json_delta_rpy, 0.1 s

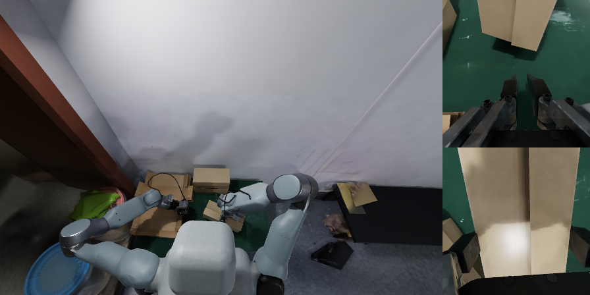R 324 -65 116, 14 8 -99, -94 34 -11, 89. L 358 124 63, 0 -76 -65, -100 0 0, 13. Camera -42 -33 1224, 63 0 -77, 3 -100 2

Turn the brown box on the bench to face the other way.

{"right": {"position": {"x": -1.3, "y": -0.4, "z": 3.2}, "rotation": {"roll": 1.5, "pitch": -1.0, "yaw": -3.9}, "grip": 0.76}, "left": {"grip": 0.14}}
